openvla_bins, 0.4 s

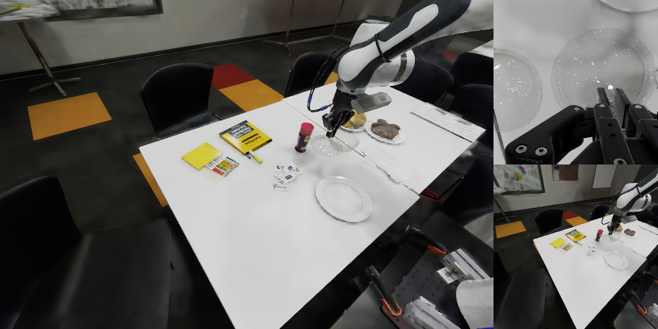R 303 -111 803, -9 72 68, -88 26 -39, 14. Camera 611, 7 -69 -72

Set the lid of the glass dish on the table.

123 159 156 128 128 127 0
